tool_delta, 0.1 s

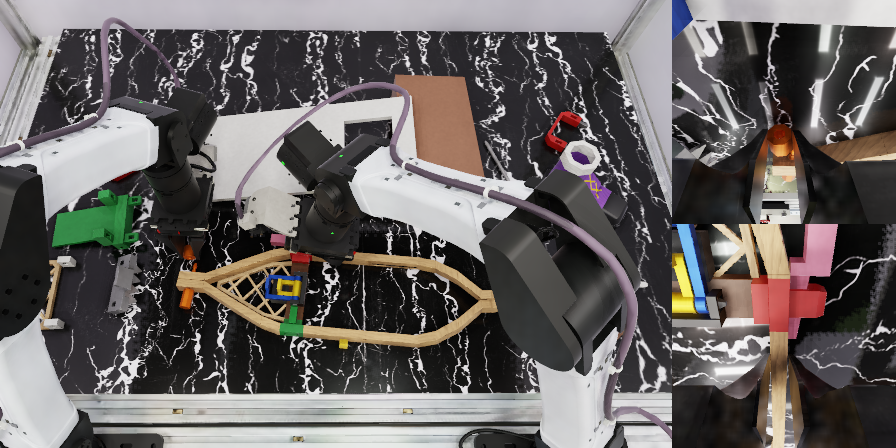R 6 706 301, -26 96 0, 5 1 100, 13. L -216 705 311, -1 100 -4, 100 1 -5, 19. Camera 724, 1 89 45, 100 -1 0

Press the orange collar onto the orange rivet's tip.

R498502500499500500487 L510509497499504502486
